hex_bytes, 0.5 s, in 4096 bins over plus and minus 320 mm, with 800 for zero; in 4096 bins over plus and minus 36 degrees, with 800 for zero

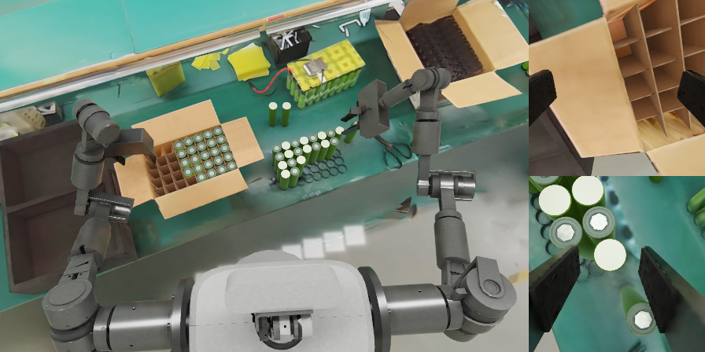R 281 1059 568, -47 88 3, 5 0 100, 44. L -413 1015 421, 4 100 1, 100 -4 5, 94. Camera 1234, 0 94 34, 100 0 0

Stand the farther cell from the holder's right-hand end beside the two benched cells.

7B57FA8337FD7FC80C8AA800800800800800800000
